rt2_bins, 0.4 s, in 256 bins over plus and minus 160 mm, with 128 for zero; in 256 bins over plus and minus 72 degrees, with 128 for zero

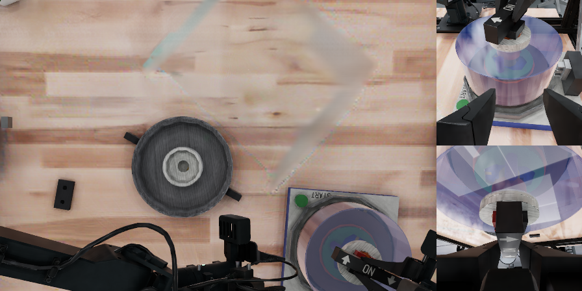R -173 -211 176, 31 66 -69, -91 42 -1, 18. L -184 -83 165, 1 -87 -50, -100 -1 0, 38. Camera 4 6 856, 0 0 -100, 1 -100 0

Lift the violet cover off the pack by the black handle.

0 128 128 134 128 128 128 255 130 136 130 130 129 130 130
